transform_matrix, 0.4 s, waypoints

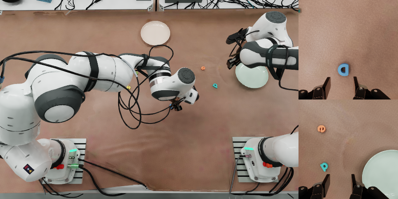R 442 -404 154, 0 1 -100, 41 -91 -1, 44. L 259 -73 66, 0 2 -100, -95 -33 -1, 46. Camera -36 52 1027, 32 1 -95, -1 -100 -1
right matrix: 0.912 0.410 0.001 0.442 0.410 -0.912 0.006 -0.404 0.003 -0.005 -1.000 0.154; gripper: 0.044
left matrix: 0.327 -0.945 -0.001 0.259 -0.945 -0.327 0.019 -0.073 -0.018 -0.005 -1.000 0.066; gripper: 0.046

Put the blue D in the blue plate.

right matrix: 0.912 0.410 0.000 0.442 0.410 -0.912 0.006 -0.404 0.003 -0.005 -1.000 0.154
left matrix: 0.337 -0.941 -0.002 0.261 -0.941 -0.337 0.010 -0.078 -0.010 -0.001 -1.000 0.021
